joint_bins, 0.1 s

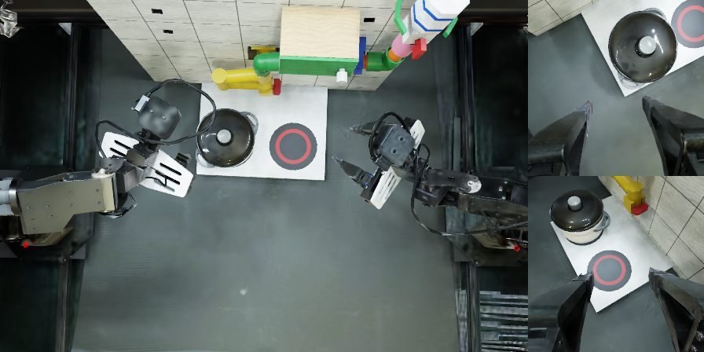R joints -11 -29 54 -61 19 73, 122 -137 191, 43 71 -55, 86 -52 0, 52. L joints 6 -16 30 -156 -64 114, 110 172 186, 38 -21 -90, -44 -90 2, 50. Camera -2 0 949, 9 1 -100, 1 -100 -1

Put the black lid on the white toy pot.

done
